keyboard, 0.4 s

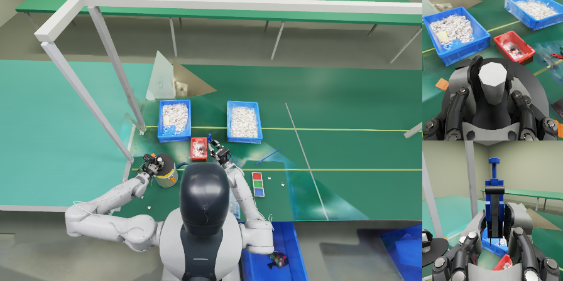R 21 961 614, -58 -39 71, 77 0 63, 24. L -299 1139 589, 45 21 87, 89 0 -46, 27. Camera 1408, 2 84 55, 100 -2 0

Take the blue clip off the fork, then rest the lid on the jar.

R> x24 L> f15 x27
